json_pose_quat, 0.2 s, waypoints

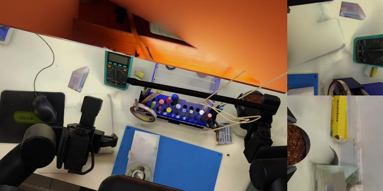R 478 -262 59, 77 3 -63, 3 -100 -1, 73. L 244 192 114, 34 0 -94, 0 -100 0, 107. Camera 163 20 1192, 20 6 -98, 26 -97 0
{"right": {"position": [0.478, -0.262, 0.059], "rotation": [0.009, -0.903, -0.013, -0.428], "gripper": 0.073}, "left": {"position": [0.244, 0.192, 0.114], "rotation": [0.000, 0.985, -0.002, 0.171], "gripper": 0.107}}

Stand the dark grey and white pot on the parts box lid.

{"right": {"position": [0.464, -0.265, 0.062], "rotation": [0.006, -0.903, -0.014, -0.429], "gripper": 0.059}, "left": {"position": [0.244, 0.191, 0.114]}}
